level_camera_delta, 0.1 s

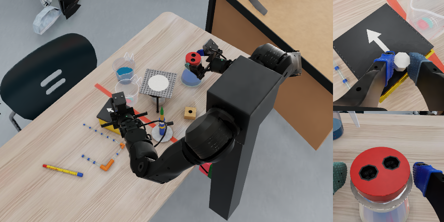R 115 1082 983, -76 34 55, 59 0 81, 77. L -164 1124 752, -25 64 73, 94 0 33, 16. Camera 1206, 1 83 56, 100 -1 0

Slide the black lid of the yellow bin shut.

R500500500500500500501 L506501500500501499484
